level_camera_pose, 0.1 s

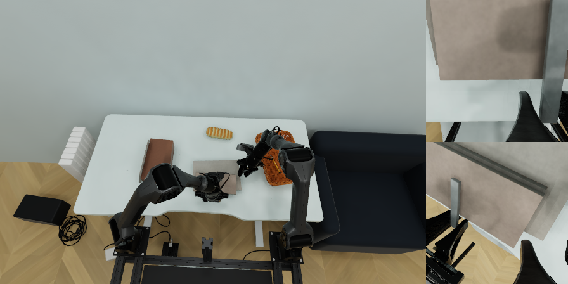R 155 1035 461, -42 83 -37, 84 50 18, 32. L 8 1084 360, -1 99 14, 100 2 -7, 28. Camera 1138, 1 85 52, 100 -1 0
R539759365458583463584550518032 L502771340499599514600502493028

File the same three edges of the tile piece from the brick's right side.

R539759365458583463584550518031 L502772340500599514600501493021
